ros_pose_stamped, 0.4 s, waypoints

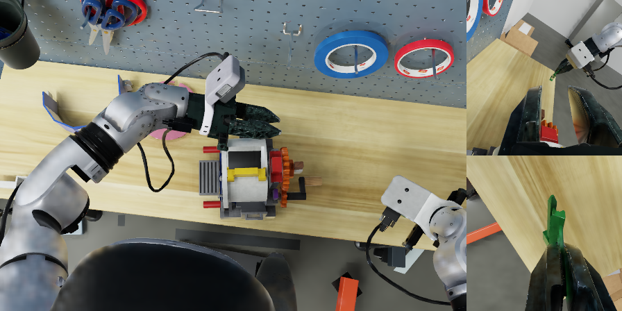R 218 -311 105, 26 6 -96, 89 -41 22, 2. L 295 -51 229, 2 -98 -21, -85 -13 51, 22. Camera 105 -19 811, 23 3 -97, 14 -99 0
right_pose: {position: {x: 0.2182, y: -0.3109, z: 0.1049}, orientation: {x: 0.830, y: 0.541, z: 0.127, w: 0.049}}
right_gripper: {position: 0.0024}
left_pose: {position: {x: 0.2950, y: -0.0514, z: 0.2294}, orientation: {x: 0.684, y: -0.373, z: 0.314, w: 0.543}}
left_gripper: {position: 0.0221}

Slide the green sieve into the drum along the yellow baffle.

right_pose: {position: {x: 0.2418, y: -0.2547, z: 0.1445}, orientation: {x: 0.877, y: 0.362, z: 0.235, w: -0.210}}
right_gripper: {position: 0.0000}
left_pose: {position: {x: 0.2962, y: -0.0524, z: 0.2291}, orientation: {x: 0.680, y: -0.364, z: 0.315, w: 0.554}}
left_gripper: {position: 0.0232}
